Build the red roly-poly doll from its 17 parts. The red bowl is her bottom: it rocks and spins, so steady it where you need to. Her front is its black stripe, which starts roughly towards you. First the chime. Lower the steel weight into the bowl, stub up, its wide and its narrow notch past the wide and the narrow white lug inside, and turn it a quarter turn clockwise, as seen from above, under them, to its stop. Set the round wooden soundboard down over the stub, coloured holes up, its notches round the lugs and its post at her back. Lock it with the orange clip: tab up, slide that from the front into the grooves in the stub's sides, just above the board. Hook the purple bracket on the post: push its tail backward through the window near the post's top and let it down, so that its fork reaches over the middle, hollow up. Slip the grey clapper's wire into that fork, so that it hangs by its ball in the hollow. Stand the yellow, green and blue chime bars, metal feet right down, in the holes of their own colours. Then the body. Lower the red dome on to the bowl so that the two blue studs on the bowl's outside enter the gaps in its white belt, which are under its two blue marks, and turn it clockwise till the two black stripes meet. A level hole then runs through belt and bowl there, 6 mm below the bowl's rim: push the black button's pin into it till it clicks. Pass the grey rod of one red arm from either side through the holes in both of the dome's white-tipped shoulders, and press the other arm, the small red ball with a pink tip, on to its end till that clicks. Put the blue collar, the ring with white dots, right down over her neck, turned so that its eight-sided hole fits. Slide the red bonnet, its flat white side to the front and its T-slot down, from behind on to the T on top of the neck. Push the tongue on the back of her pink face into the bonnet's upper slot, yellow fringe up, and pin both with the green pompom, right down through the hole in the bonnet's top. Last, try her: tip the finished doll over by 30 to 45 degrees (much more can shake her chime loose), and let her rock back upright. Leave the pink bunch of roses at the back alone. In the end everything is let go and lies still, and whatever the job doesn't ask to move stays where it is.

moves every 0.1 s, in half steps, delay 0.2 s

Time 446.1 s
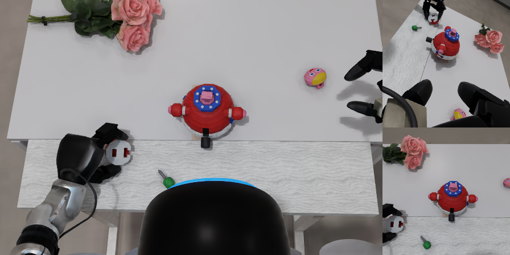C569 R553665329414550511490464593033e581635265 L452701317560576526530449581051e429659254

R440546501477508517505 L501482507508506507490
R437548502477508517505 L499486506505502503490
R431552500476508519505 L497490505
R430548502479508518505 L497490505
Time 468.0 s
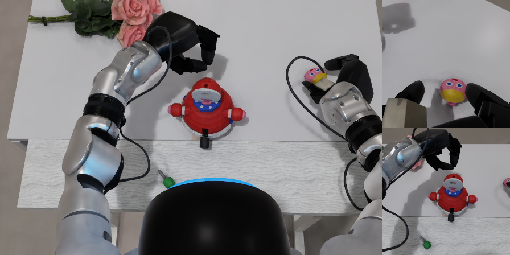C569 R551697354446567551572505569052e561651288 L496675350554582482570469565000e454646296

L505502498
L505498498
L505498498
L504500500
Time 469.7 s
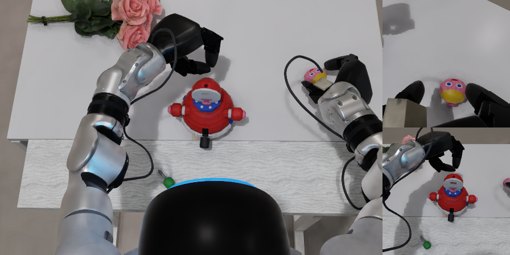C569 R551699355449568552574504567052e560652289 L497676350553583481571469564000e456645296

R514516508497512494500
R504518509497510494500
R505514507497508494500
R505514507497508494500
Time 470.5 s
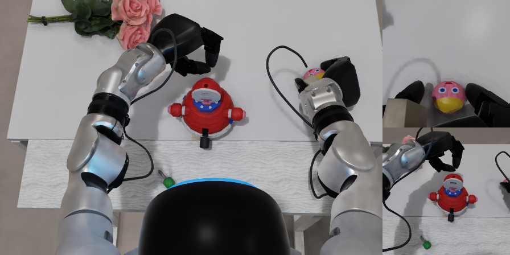C569 R550704358460573555583502556052e545653295 L497676350553583481571469564000e456645296

R516500500
R503500502
hold
hold
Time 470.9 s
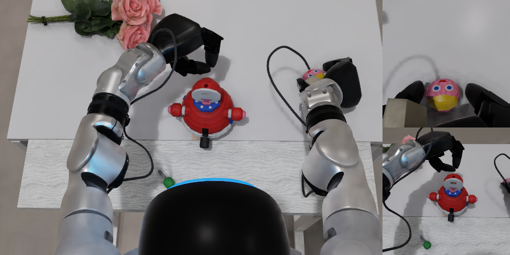C569 R551705358462574556584501555052e540652296 L497676350553583481571469564000e456645296

hold
hold
hold
hold
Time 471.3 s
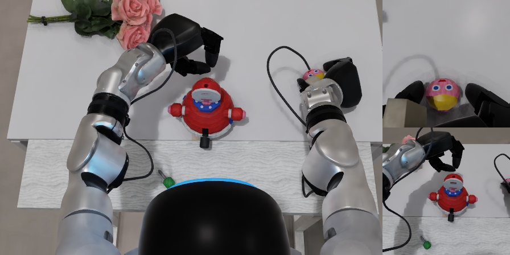C569 R551705358463574556584501555052e540652296 L497676350553583481571469564000e456645296

R500500500500500500460
R499500502500500500460
R499498502500500500460
R500500500500500500460
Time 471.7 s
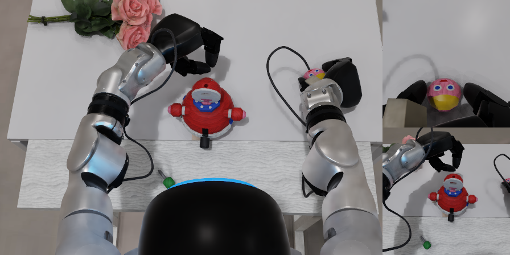C569 R551705358463574556583500555045e540653296 L497676350553583481571469564000e456645296

R500500500500500500460
R500500500500500500460
hold
R500492500502488492490 L499500497
R500482500504474484490 L499500493
R492470498505462480490 L499500493
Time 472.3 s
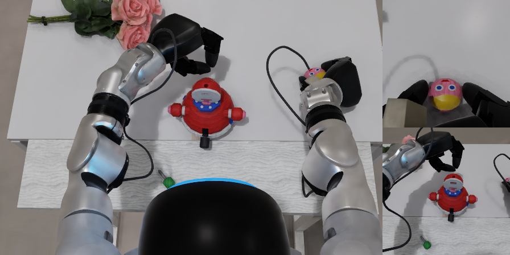C569 R552704358463574556583499555043e542652295 L497676350553583481571469564000e456645296

R471466498504456481490 L498500495500500500500
R474460493505458480490 L498498495
R475460488505460480490 L496500495
R471454486505460480490 L497498496499500497500
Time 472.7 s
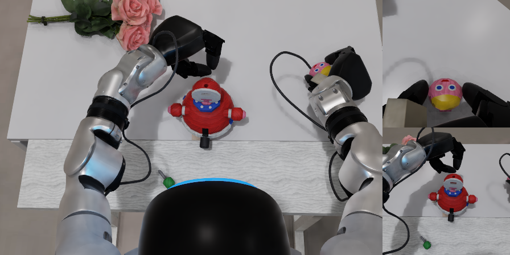C569 R553699358462578550569488571043e554651293 L497676349551584481572470563000e454647295

R467450486505460480490 L499498497
R463444484507460479490
R459444479507462479490
R457448478506464481490
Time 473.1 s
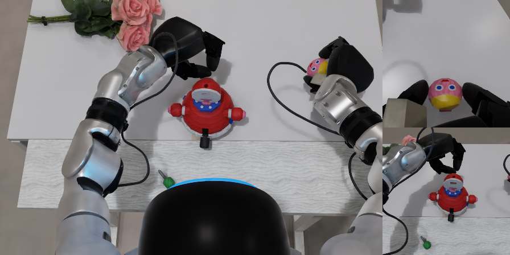C569 R549692355462582543548478585043e561646290 L497676348551584481572470562000e454647295

R456454480506468485490 L496500500
R464460482505474487490
R469468485505480491490
R475472488504484493490
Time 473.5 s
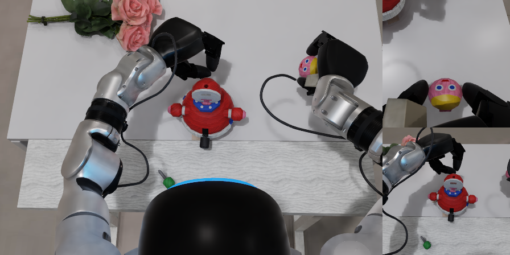C569 R542684352464586537526471592043e566641289 L497676348552583481572469562000e453648295

R480476491505488496490
R484476496505490496490
R486478497504492497490
R488478498504492497490
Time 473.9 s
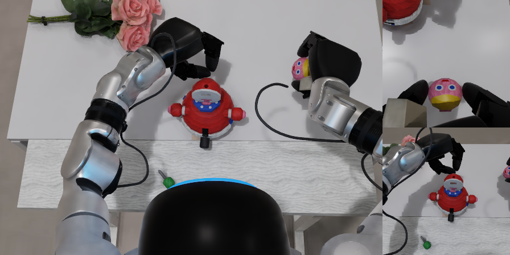C569 R538681349465587534515469594043e567638289 L497676348552583481572469563000e453648295

R488480498504492497490
R488480498505492498490
R491482500504496500490
R495486502
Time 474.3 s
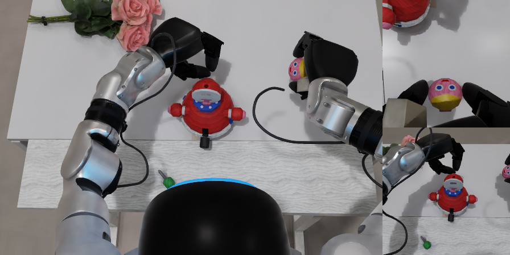C569 R537679348466588533509469595043e567637289 L497676348552583481572469563000e453648295

R497488505
R497488505
R497486505
R497488505
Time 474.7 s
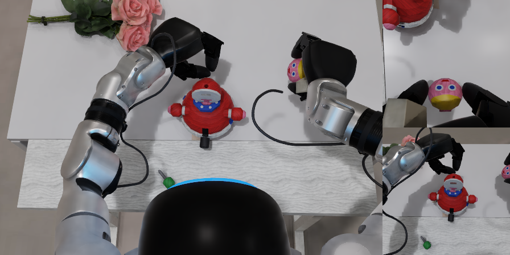C569 R536679347467589532508469595043e567637289 L497676348552583481572469563000e453648295

R497488505
R498492503
R499496502
hold
hold
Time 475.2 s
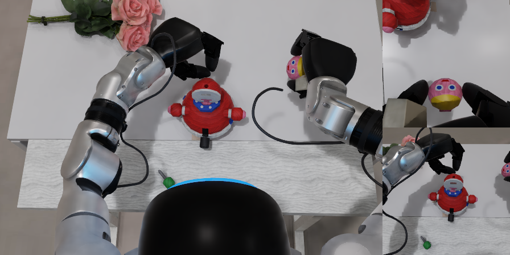C569 R536677348466588534508467594043e567636289 L497676348552583481572469563000e453648295

hold
R487492490501490494490
R474482481501480489490
R463478472503470483490
R459480470502466480490
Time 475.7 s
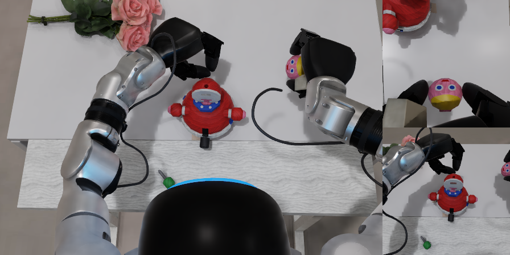C569 R534676347466588534505466594043e567636289 L497676348552583481572469563000e453648295

R459482470503464479490
R462482470504464477490
R464486471504462477490
R465486472502462476490
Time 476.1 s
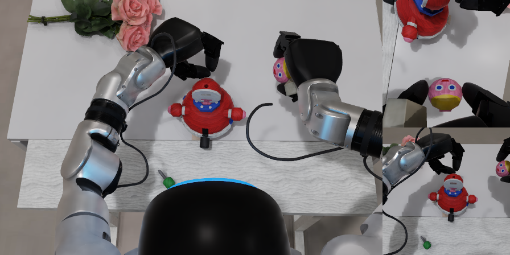C569 R528671343469590530483464592043e567631290 L497676348552583481572469563000e453648295

R465490472502462476490
R465492472502464476490
R465494472503464479490
R463494472503462479490
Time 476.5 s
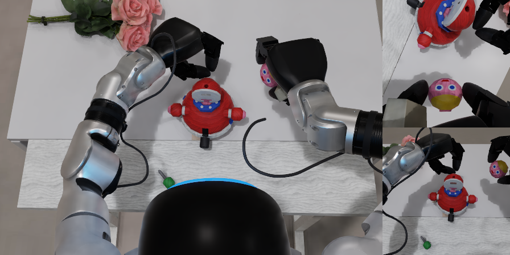C569 R521668338475593526459465584043e567626290 L497676348552583481572469563000e453648295

R463496472501462478490
R461498471502462476490
R461500471502462476490
R463502472504464477490
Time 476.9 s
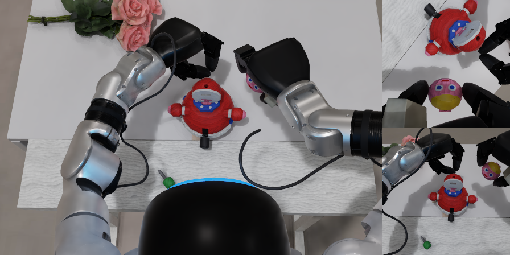C569 R515665334481595524437469571043e565622292 L497676348552583481572469563000e453648295

R463504472504464477490
R463506472504464477490
R462508474504464477490
R464510475502464476490
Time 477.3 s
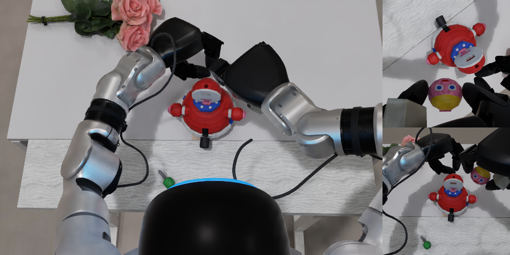C569 R508665330488596524419477554043e561618294 L497676348552583481572469563000e453648295

R465514476502464476490
R468516480504464477490
R468526484505466478490
R470530488505466478490
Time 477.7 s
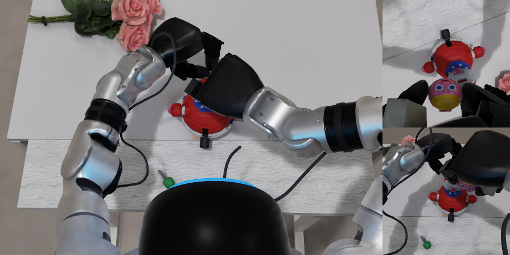C569 R501666324494597524407487533043e556616296 L497676348552583481572469563000e453648295

R484522496504478484490
R495524504501490489490
R500526509501496494490
R497530510501496494490
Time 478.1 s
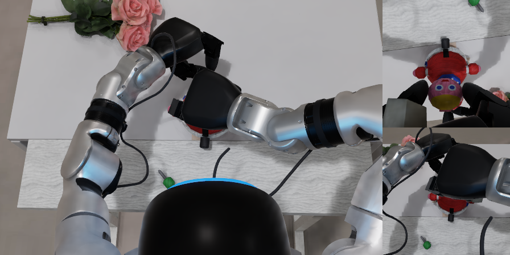C569 R495669322499597526401495515043e551616298 L497676348552583481572469563000e453648295

R499526511
R500522509500498496490
R501520507
R501520507500498496490
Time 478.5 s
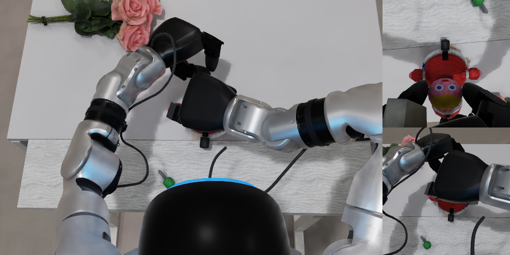C569 R494673323501597526401498512043e548618300 L497676348552583481572469563000e453648295

R501522507
R501518507e498516503
R503512506
R502504505
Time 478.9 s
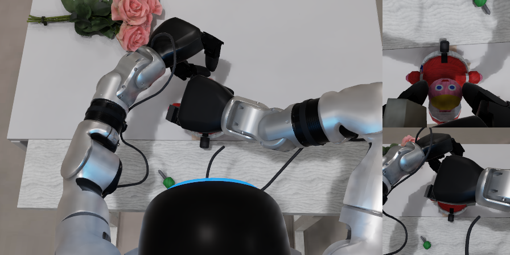C569 R494676323501597526400499510043e547619300 L497676348552583481572469563000e453648295

R502498505
R503500504
R503500504
R503500504
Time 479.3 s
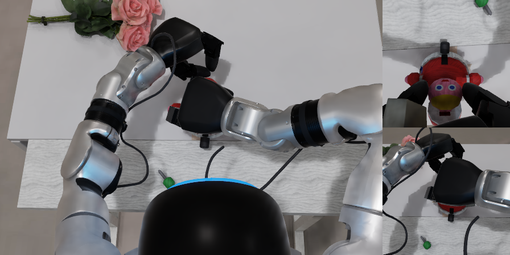C569 R494677323502597526400499510043e547621300 L497676348552583481572469563000e453648295

hold
hold
hold
hold
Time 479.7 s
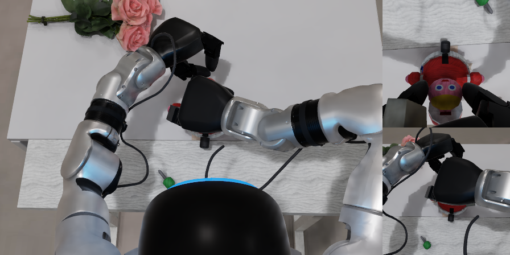C569 R494677324502596526401500510043e547621300 L497676348552583481572469563000e453648295

R501502503
R502502508498500499490
R502502508496500500490
R502504505
R500502504
R500500504497500501490
hold
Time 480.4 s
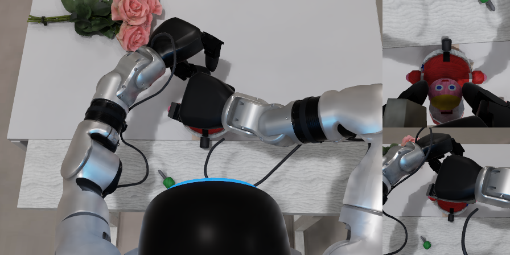C569 R495678325503597525401500510043e547621300 L497676348552583481572469563000e453648295

R498502499
hold
hold
hold
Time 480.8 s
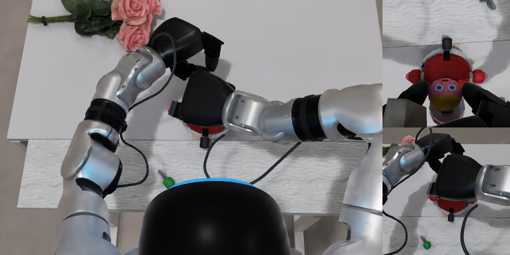C569 R495678326503597524401501511043e547621300 L497676348552583481572469563000e453648295

hold
R501500503
R502500505497502501490
R502500505
R502500505
R503500504
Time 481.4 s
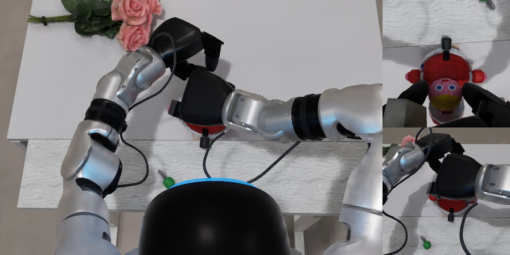C569 R495678326503597524401500511043e547621300 L497676348552583481572469563000e453648295

R502502505
R502502505
R502500505
R502500505
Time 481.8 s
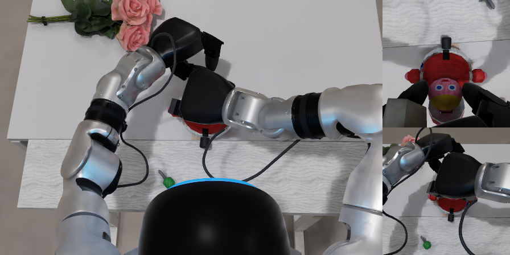C569 R495678326502597523401500511043e547621301 L497676348552583481572469563000e453648295

R502500508
R504500509
R504500509
R505502512
